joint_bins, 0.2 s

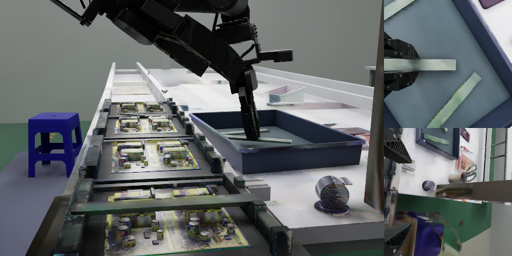R joints 26 -21 -18 -159 -55 72 -29, 374 -235 209, 81 9 -58, 12 -99 2, 108. L joints -65 27 -65 -62 64 75 4, 556 211 32, 19 -8 -98, -47 -88 -2, 24. Camera 237 -718 254, 17 96 -21, 98 -18 0

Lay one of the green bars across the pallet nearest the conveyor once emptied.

128 128 128 128 128 128 128 255 139 122 158 139 149 134 172 0
